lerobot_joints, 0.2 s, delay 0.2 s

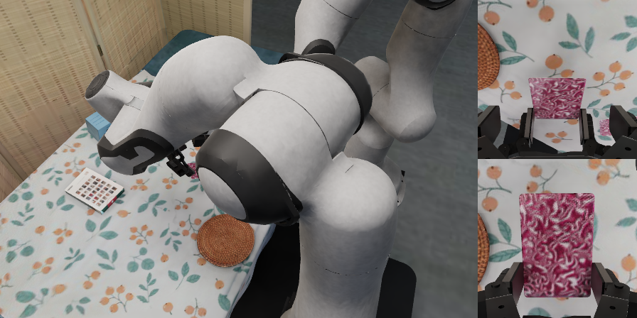R joints 46 -6 -17 -159 4 164 -61, 381 -37 123, 15 14 -98, 66 -75 0, 52. L joints 10 9 -30 -126 -21 120 -95, 431 9 172, -33 -29 -90, 67 -74 -1, 85. Camera 69 491 926, 25 -56 -79, -92 -40 0
{"right_j1.pos": 45.7, "right_j2.pos": -6.4, "right_j3.pos": -17.1, "right_j4.pos": -158.6, "right_j5.pos": 3.9, "right_j6.pos": 164.3, "right_j7.pos": -61.4, "right_grip.pos": 62, "left_j1.pos": 9.5, "left_j2.pos": 9.3, "left_j3.pos": -29.8, "left_j4.pos": -126.3, "left_j5.pos": -21.0, "left_j6.pos": 119.7, "left_j7.pos": -95.3, "left_grip.pos": 100}

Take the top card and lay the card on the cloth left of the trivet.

{"right_j1.pos": 45.7, "right_j2.pos": -6.4, "right_j3.pos": -17.1, "right_j4.pos": -158.6, "right_j5.pos": 4.0, "right_j6.pos": 164.3, "right_j7.pos": -61.5, "right_grip.pos": 49, "left_j1.pos": 9.0, "left_j2.pos": 11.5, "left_j3.pos": -30.2, "left_j4.pos": -127.3, "left_j5.pos": -20.5, "left_j6.pos": 122.9, "left_j7.pos": -95.2, "left_grip.pos": 86}
